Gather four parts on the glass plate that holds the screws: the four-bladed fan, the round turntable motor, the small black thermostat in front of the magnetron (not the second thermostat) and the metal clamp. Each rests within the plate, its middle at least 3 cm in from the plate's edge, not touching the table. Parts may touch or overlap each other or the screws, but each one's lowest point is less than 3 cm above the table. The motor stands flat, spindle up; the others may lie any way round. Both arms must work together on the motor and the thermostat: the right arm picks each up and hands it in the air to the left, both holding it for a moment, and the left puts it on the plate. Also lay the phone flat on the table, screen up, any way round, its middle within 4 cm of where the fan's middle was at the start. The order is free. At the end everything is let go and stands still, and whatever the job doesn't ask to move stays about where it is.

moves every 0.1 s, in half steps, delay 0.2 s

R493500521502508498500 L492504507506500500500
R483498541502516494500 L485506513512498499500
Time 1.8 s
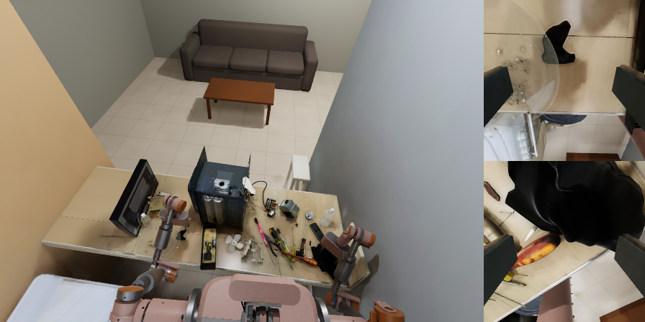C548 R620803350498600498568500427078e607788299 L418801386499600499600500491078e406781326

R471496572503526490487 L473510518518496499493
R463496597505534488487 L466512524522496498493
R458498617507540487485 L456516529528496500490
R457500629507544485488e467450573 L448520534534494500492
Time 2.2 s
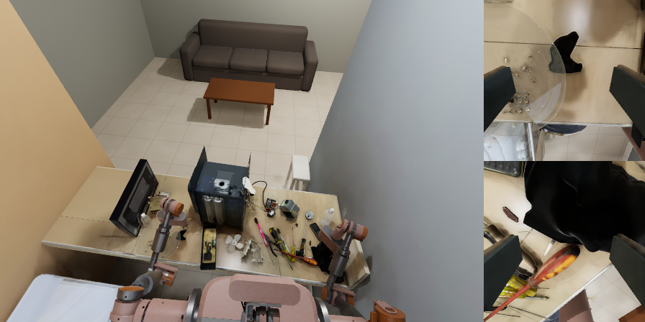C548 R616803364505600500550497413067e601784306 L413803389500599510600501494072e402783320

R461500635505542486487e482442580 L441524538538494499489
R468500637503540486489 L437526541540494499490
R473506634503538486488 L438524536538492499489e490526414
R477510634503534488491 L442522532534492500492e502524420
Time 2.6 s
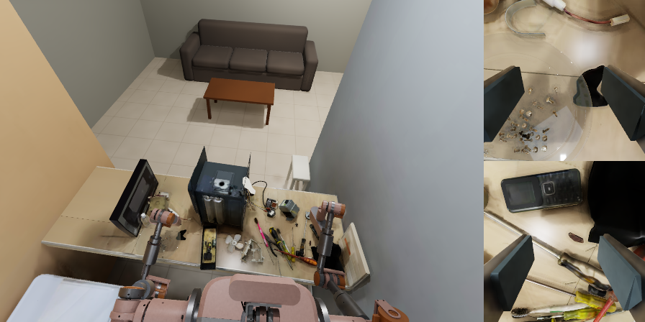C548 R610805391517599500515497401048e595772321 L402808398500593536600501498058e396788307

R487516621503528490491e518406585 L452516529530494498492
R492522607503524492493e530398580 L462514525526496498494
R506534562500514494500 L469510518520496499495
R508538524 L477508512514496499500
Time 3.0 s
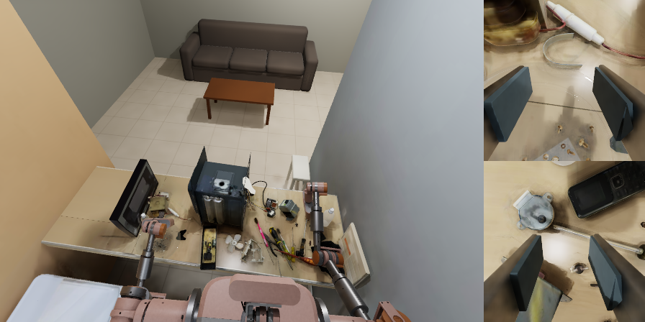C548 R607810417524597498490500400034e594757336 L391812404498583556600501502046e395792293

R506522506 L488502507508498499500
L496498502
R498496502 L500494504
R496496502 L500494504
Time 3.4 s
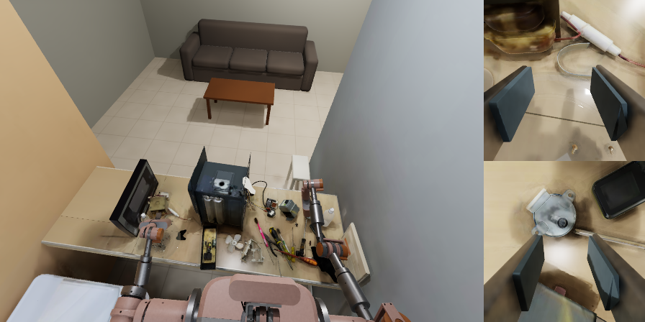C548 R608815419525597496489499401034e596750341 L388814405497579561600500504043e395793288

R498496500 L500494502
hold
hold
hold
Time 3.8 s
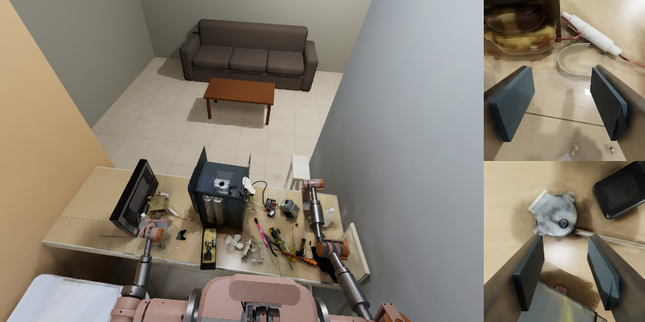C548 R608815420525597497489500401034e596750341 L388814406497579561600500504043e395793288

hold
R506510500502500498495 L497512512498502500486
R514520499502500498495 L496524524496504500486
R518526499500500500495 L496536530496502500483
R520528499 L495540536496502502486
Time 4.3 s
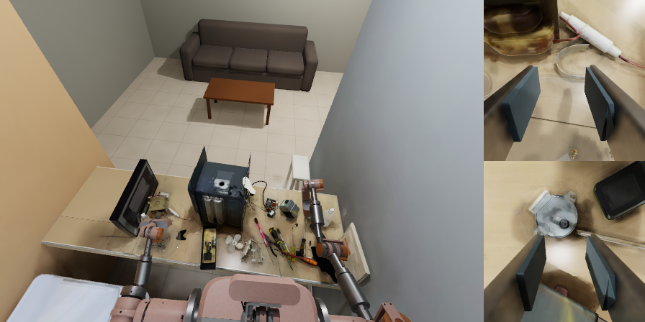C548 R609817419526597497489500401030e597751340 L388816408499580560600500503031e395793289

R518530499 L496536530496502502494
R516530497 L498528522
R512526497 L499524518
R508522499 L499524516
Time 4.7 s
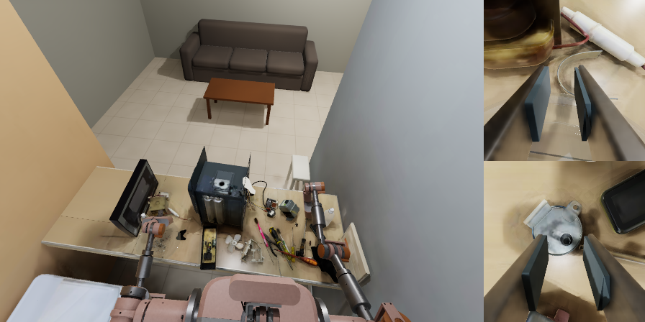C548 R613822420526597498489501401027e599753340 L387823414499581558600500502018e394792293

R502512500 L501514508
L500506502
R500502500500500500473 L498500500500500500483
R500502500500500500473 L500500500500500500483
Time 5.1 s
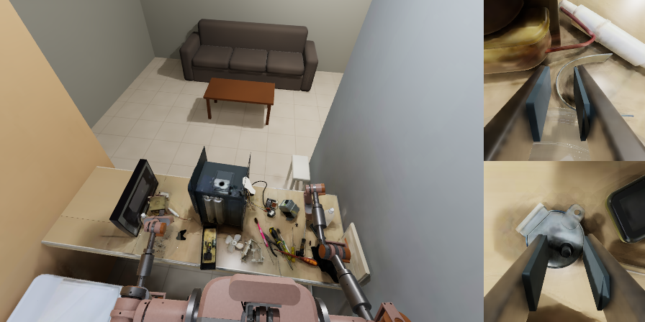C548 R614825419526597498489500401027e600753339 L387826416498581558600501502017e394792294

R500500498500500500490 L500500500500500500495
R500500498500500500491
R500502500500500500491
hold
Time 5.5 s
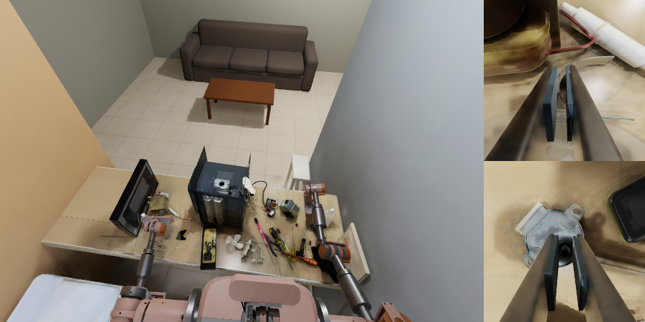C548 R614825420526597498489501401010e600753339 L387826416498581559600501502005e394792294

hold
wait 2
L500478500
L500456500
L509442479500516500496
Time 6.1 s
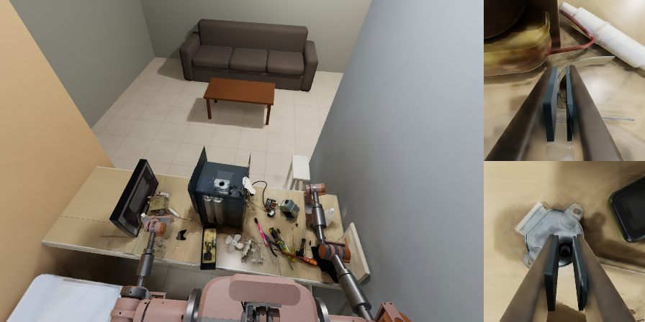C548 R614825420526597498489501401010e600753339 L387825416498581558600501502005e393791294

L517436457502530500496
L525462428502548500496
L533494405500562500496
L528522414498550498496
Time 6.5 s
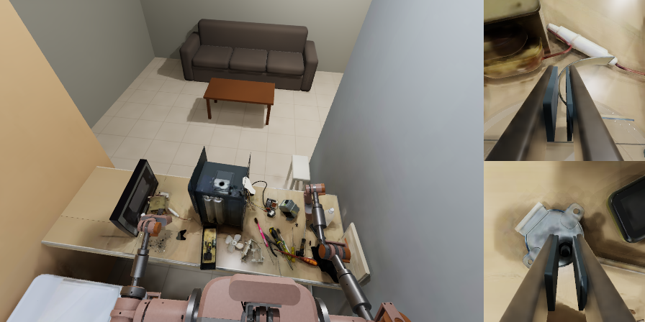C548 R614825420526597498489501401010e600753339 L392814408512580558598501479005e386789290

L519540432498538500496
L509546463500520500496
L501544486e513508479
L500524496500500500516e516508493
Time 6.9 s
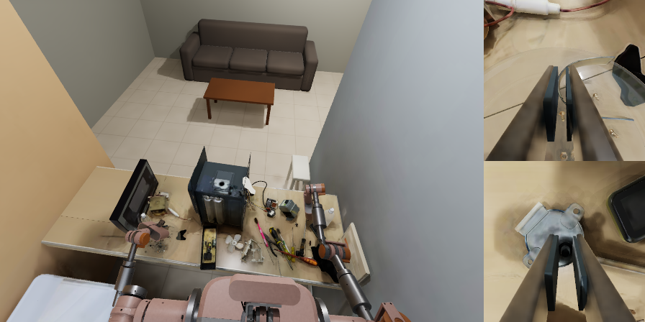C548 R614825420526597498489501401010e600753339 L396820394528581552587501451005e376787279

L502508498498500498516
L500502500498500500506
hold
hold
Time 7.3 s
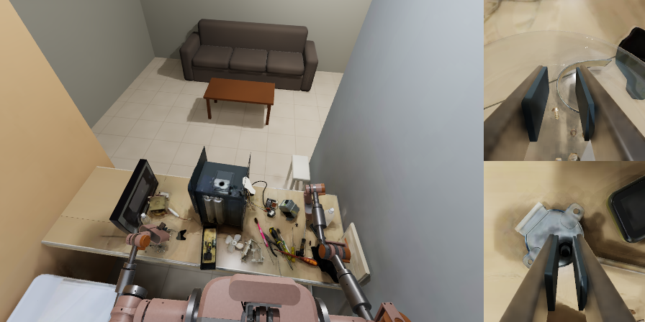C548 R614825420526597498489501401010e600753339 L396823394528581551587500451020e377787277

hold
hold
R500480496 L500482500
R498460494 L500466500
R487436485498494500490 L510444497500506502500
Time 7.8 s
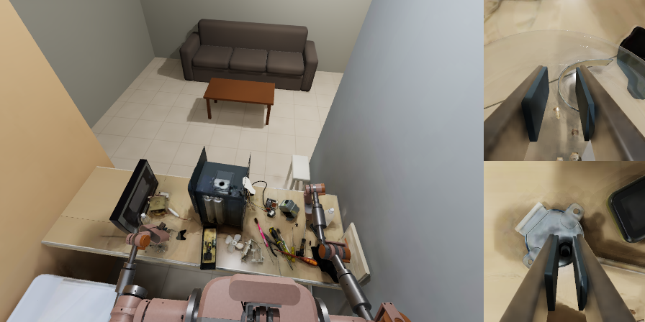C548 R614824419526597497489500401010e599754339 L396823393528582551588500452020e376787278

R476416480496486502491 L522430494500512502500
R457426465488466505491 L561442486496530506507
R442446452482448507491 L595464477493544511507
R434464447481444509491e493522484 L610476472491550513508e495488569
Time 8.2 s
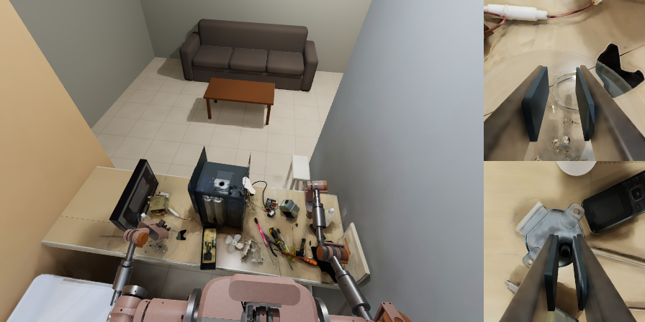C548 R609809414525597496503495400010e597755337 L402811392531583547582501443025e373785284

R434476445479442510491e499518488 L612480470491552513507e508490578
R434478445479440510490 L614480472493550511507
R434478447481440509490 L616480472492550507505
R428480447485440509490 L616482472494546500505
